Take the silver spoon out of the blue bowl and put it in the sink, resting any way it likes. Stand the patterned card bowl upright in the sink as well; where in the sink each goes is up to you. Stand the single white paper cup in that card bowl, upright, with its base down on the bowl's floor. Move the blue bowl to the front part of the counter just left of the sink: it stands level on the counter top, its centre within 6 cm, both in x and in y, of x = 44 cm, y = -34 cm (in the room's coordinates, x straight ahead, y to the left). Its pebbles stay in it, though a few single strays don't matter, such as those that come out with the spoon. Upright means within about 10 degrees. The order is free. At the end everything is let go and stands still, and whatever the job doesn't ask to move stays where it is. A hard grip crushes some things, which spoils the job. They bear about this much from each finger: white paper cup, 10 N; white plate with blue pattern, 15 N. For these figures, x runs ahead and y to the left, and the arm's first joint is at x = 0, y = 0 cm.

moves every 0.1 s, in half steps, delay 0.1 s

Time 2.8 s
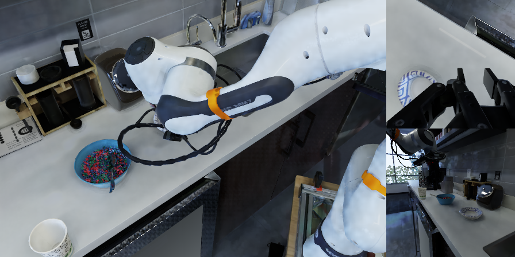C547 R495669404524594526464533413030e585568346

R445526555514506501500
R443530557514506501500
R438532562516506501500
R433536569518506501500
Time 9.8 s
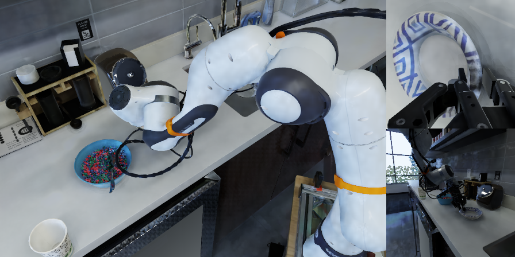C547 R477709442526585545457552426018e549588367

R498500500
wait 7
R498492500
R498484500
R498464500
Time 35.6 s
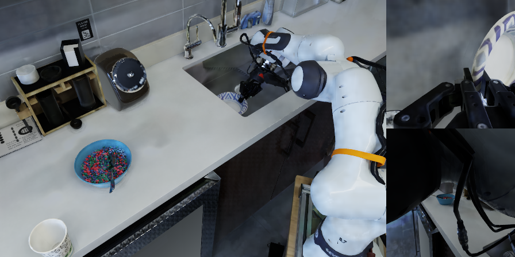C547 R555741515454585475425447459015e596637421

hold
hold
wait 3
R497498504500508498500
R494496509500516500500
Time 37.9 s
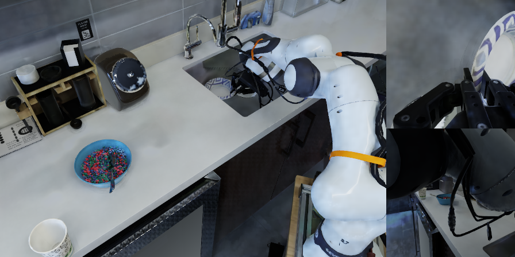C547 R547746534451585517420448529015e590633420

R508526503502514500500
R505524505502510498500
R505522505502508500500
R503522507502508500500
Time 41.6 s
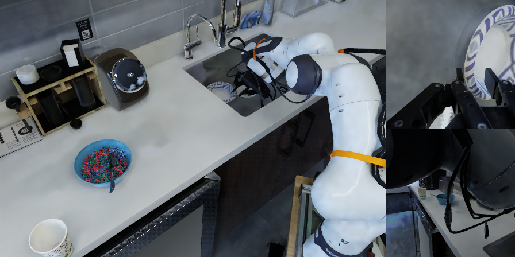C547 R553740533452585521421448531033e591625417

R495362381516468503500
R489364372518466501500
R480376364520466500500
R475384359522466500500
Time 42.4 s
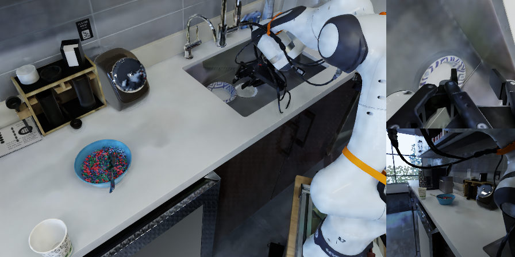C547 R545708503443580518418442499054e595590396

R481470425517482495534
R475474426519482497525
R468474419521480498517
R477478437517486497508
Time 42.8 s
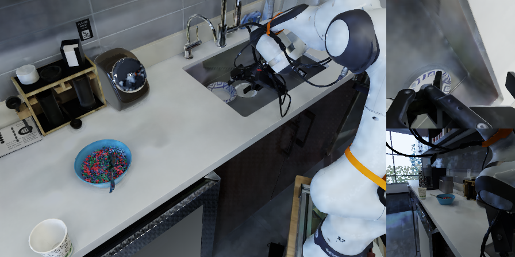C547 R541704492441579517419442488089e594583389

R478478433517484495500
R474476430519484495500
R467476423521482498500
R477480439517486497500
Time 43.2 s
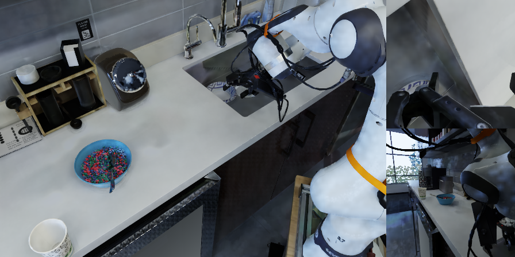C547 R535702481439578516421442479089e593579382

R475480436517484495500
R474480432519484495500
R465478423521482496500
R475482438517484495500
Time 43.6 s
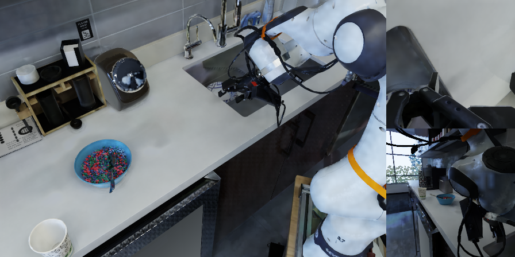C547 R530700471437576515424443471089e591576376

R473482436520484493500
R469480433520484493500
R463480424521482494500
R475484438518484493500
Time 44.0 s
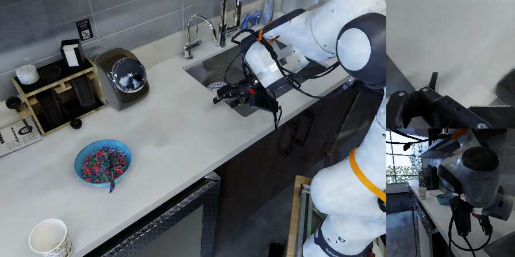C547 R524698461435575514426444462089e589573369

R473482436520484493500
R471480434520484493500
R465480424521482496500
R475484438517484495500
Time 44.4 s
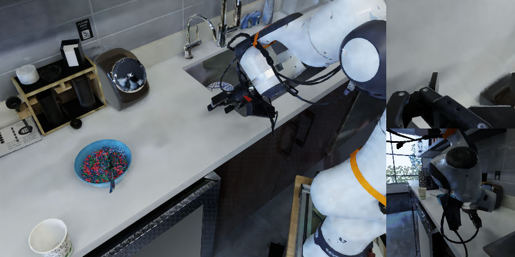C547 R518696451434574513430446454089e587571361

R473482436519484495500
R472480432519482495500
R465480423521480496500
R473482438517484495500
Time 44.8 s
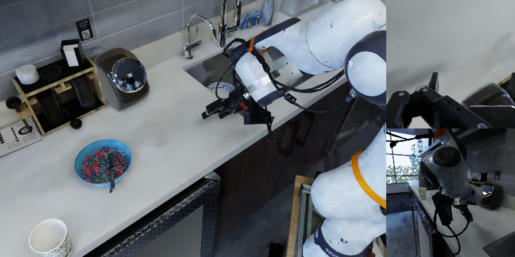C547 R513694441433574512434449446089e585569353

R471482436519482495500
R469480433519480495500
R463482424521478496500
R471484438519482497500
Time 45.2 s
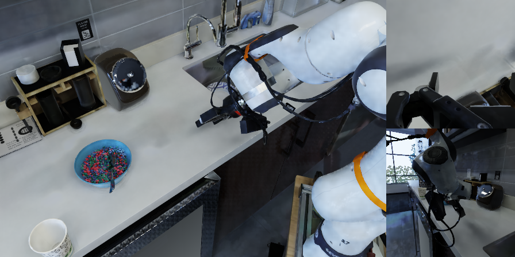C547 R507692431433573511438452438089e585568346

R469484435519482497500
R469482433521480498500
R463482424521478496500
R472484440519482495500
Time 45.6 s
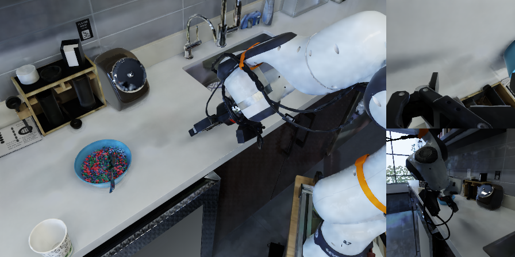C547 R501690420431572509445455430089e585568338

R470484440521482496500
R467484437523480498500
R462484428523478496500
R474488444521482496500
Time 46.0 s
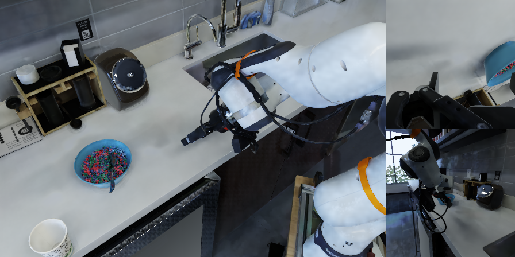C547 R495688410430571506452459423089e586569332

R472488444521480496500
R468486443525480496500
R461486434525478496500
R471490448523482496500
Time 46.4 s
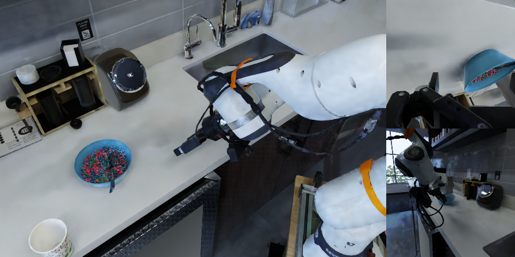C547 R488686400429570503461463416089e587569326

R469490448521484496500
R465488445521486496500
R459488436521486496500
R466488451519488495500
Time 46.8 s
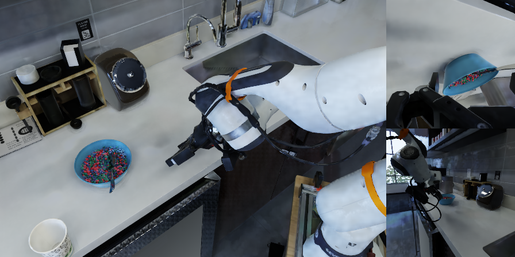C547 R483685390429570500467467411089e589570322

R460486450519488497500
R452482451518490499500
R444480441518488499500
R453484455518490499500
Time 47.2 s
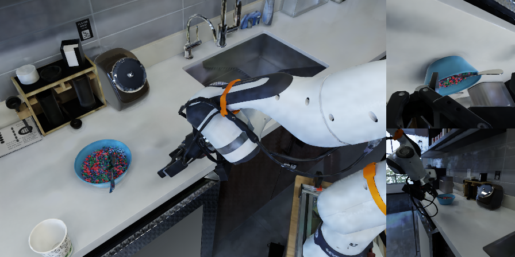C547 R477683381429570499473471408089e590570320

R450484452518488499500
R446484450518488499500
R438484440518486499500
R447488454516488499500
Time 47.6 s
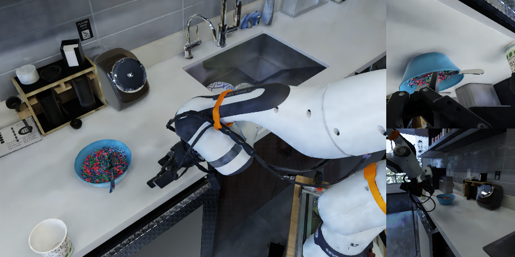C547 R470680372429570498479476405089e590571318

R444490451516488499500
R438490450516486499500
R429488442518484499500
R439490454516486499500
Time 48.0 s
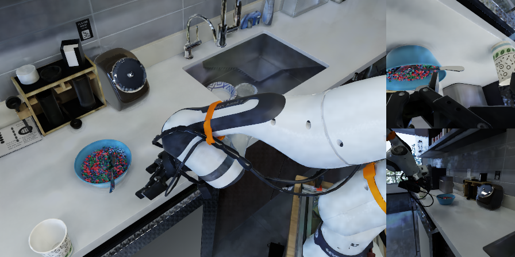C547 R464678363429570497485481403089e588571319

R435490454516484499500
R431490453516482499500
R425488446518480499500
R436488462514484501500
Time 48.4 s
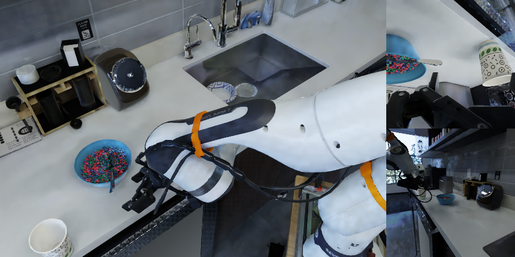C547 R456677354429570496492487401089e585570323

R432488461514484501500
R426486458516482501500
R418484448516480501500
R428484458512482502500
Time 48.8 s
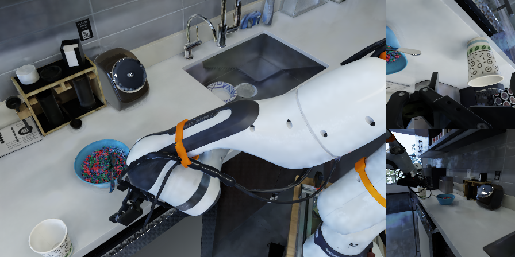C547 R449676346430571496500494400089e579570332

R421496463508484503500
R422508470508486503500
R423516466510486502500
R429520467508488503500
